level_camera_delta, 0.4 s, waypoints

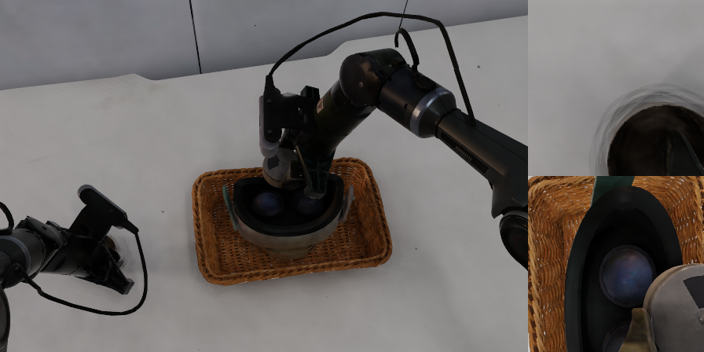R 35 757 418, -40 92 -1, -1 0 100, 56. L -248 906 328, 20 94 27, 81 0 -59, 25. Camera 926, 0 89 47, 100 0 0

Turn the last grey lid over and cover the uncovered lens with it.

R489499476501497499460 L500500500500500500499
